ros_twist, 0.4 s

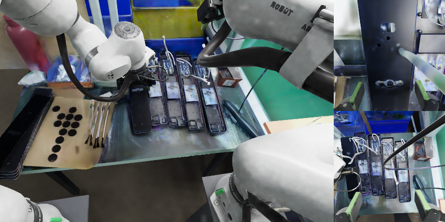R 358 -248 417, 50 -1 -86, -4 -100 -1, 91. L 459 -23 69, 23 -6 -97, 3 -100 7, 90. Camera -107 1 711, 56 -16 -81, -17 -98 8

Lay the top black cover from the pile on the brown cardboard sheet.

right_twist: {linear: {x: 0.000, y: 0.000, z: 0.000}, angular: {x: 0.00, y: 0.00, z: 0.00}}
right_gripper: {position: 0.091}
left_twist: {linear: {x: -0.057, y: 0.127, z: 0.110}, angular: {x: 0.02, y: 0.07, z: -0.14}}
left_gripper: {position: 0.090}
